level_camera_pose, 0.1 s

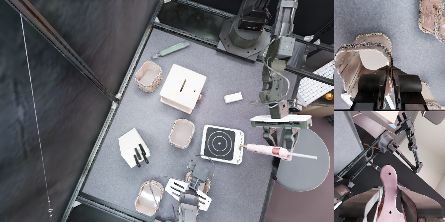R 334 607 4, 21 33 -92, 60 -79 -14, 22. L 74 830 -112, 9 98 17, -90 1 43, 2. Camera 914, 0 98 21, 100 0 0
R584652251521533408560421486022 L519707222509598517410501543002

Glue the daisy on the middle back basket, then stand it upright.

R584652251521533408560421486000 L518710222508599515410500543000
